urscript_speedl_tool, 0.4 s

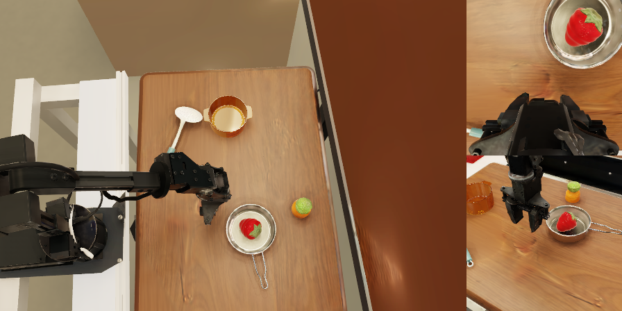R -45 761 156, -1 100 0, 0 0 -100, 38. Camera 829, 0 95 30, 100 0 0

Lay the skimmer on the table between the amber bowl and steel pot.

speedl(in_tool([-0.103, -0.149, 0.003, -0.01, 0.00, -1.77]), a=5)
rq_move(80)
